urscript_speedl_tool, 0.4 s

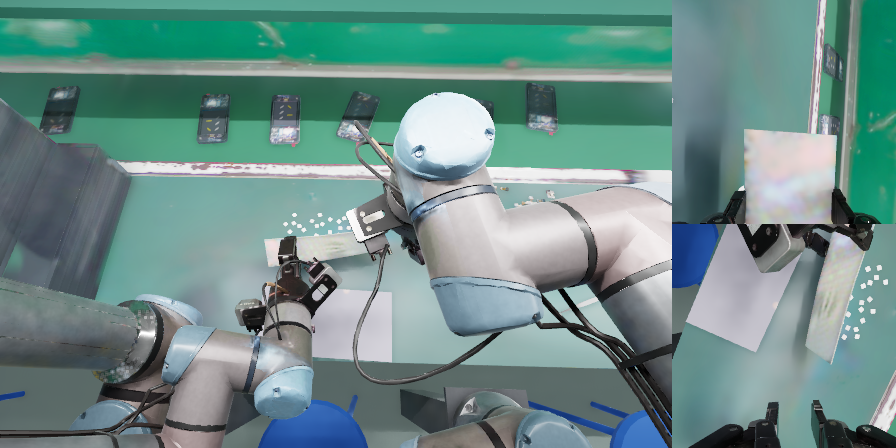R 113 527 212, 8 99 12, -36 -8 93, 29. L -90 666 227, -6 54 84, -7 -84 54, 67. Camera 765, 0 92 40, 100 0 0

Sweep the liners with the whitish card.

speedl(in_tool([0.111, 0.003, 0.066, 0.12, 0.12, 0.45]), a=5) # right
rq_move(168) # right
speedl(in_tool([-0.056, -0.022, -0.041, -0.75, -0.09, 0.15]), a=5) # left
rq_move(177) # left
